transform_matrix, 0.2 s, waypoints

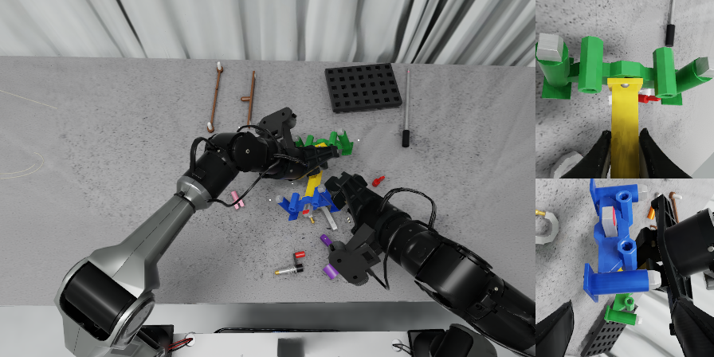R 245 -71 198, 62 38 -69, 39 61 69, 67. L 341 -42 116, 29 -66 -69, -1 -73 69, 18. Camera 61 52 740, 37 0 -93, 2 -100 0
right matrix: -0.679 0.389 0.622 0.245 0.695 0.613 0.376 -0.071 -0.235 0.688 -0.687 0.198; gripper: 0.067
left matrix: 0.957 -0.014 0.290 0.341 0.190 -0.726 -0.661 -0.042 0.219 0.688 -0.692 0.116; gripper: 0.018

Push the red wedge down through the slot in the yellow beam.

right matrix: -0.622 0.523 0.583 0.236 0.778 0.499 0.383 -0.095 -0.091 0.691 -0.717 0.187
left matrix: 0.943 -0.175 0.283 0.348 0.055 -0.758 -0.650 -0.044 0.328 0.628 -0.706 0.108; gripper: 0.000
